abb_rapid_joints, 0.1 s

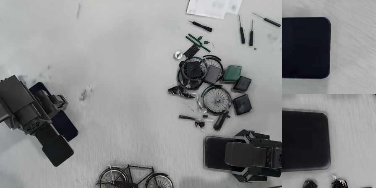R joints 35 -57 28 -134 13 44 30, 121 -197 7, 7 34 -94, 98 -22 0, 78. L joints -17 64 -56 -115 -47 -8 -70, 264 250 42, 0 1 -100, -52 85 1, 73. Camera 162 37 878, 15 -2 -99, -11 -99 0
T_ROB_R: MoveAbsJ [34.8,-57.1,28.2,-133.8,13.0,44.3,30.3], vmax, fine, tool0;
T_ROB_R: g_MoveTo 77.9;
T_ROB_L: MoveAbsJ [-17.4,64.3,-55.9,-115.4,-46.8,-8.1,-69.9], vmax, fine, tool0;
T_ROB_L: g_MoveTo 73.2;

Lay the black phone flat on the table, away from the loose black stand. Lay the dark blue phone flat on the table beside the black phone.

T_ROB_R: g_MoveTo 36.7;
T_ROB_L: MoveAbsJ [-16.3,59.4,-54.7,-115.9,-46.1,2.6,-73.8], vmax, fine, tool0;
T_ROB_L: g_MoveTo 31.6;
